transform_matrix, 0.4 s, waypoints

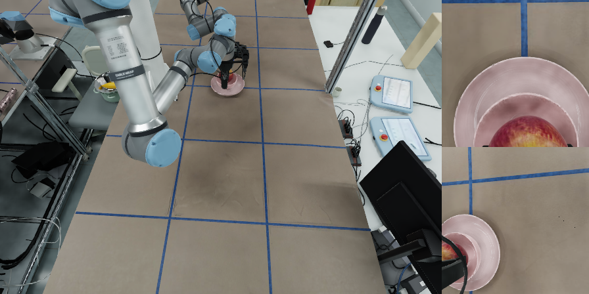R 399 -203 217, 0 22 -97, -1 -97 -22, 87. L 403 -4 86, 1 0 -100, -1 -100 0, 78. Camera 426 -1123 1004, -3 56 -83, 100 5 0
right matrix: 1.000 -0.011 0.003 0.399 -0.011 -0.975 0.224 -0.203 0.000 -0.224 -0.975 0.217; gripper: 0.087
left matrix: 1.000 -0.014 0.006 0.403 -0.014 -1.000 -0.003 -0.004 0.006 0.003 -1.000 0.086; gripper: 0.078

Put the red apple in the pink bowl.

right matrix: 1.000 -0.010 0.008 0.399 -0.012 -0.976 0.218 -0.203 0.006 -0.218 -0.976 0.217; gripper: 0.088
left matrix: 1.000 -0.014 0.001 0.403 -0.014 -1.000 0.000 -0.003 0.001 0.000 -1.000 0.064; gripper: 0.039
